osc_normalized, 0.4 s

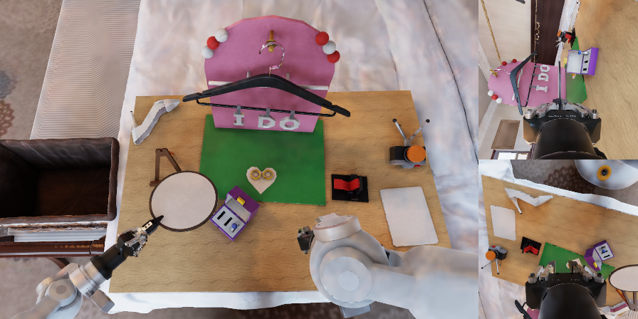R 348 -94 363, 38 -1 -92, -37 92 -16, 31. L 357 286 202, 79 -60 -14, -20 -3 -98, 4. Camera 167 26 1077, 40 8 -91, 14 -99 -2

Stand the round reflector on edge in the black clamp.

[-0.143, -0.105, 0.100, -0.050, 0.035, -0.016, 0.40, 0.163, -0.224, 0.048, 0.006, 0.084, -0.189, 1.00]
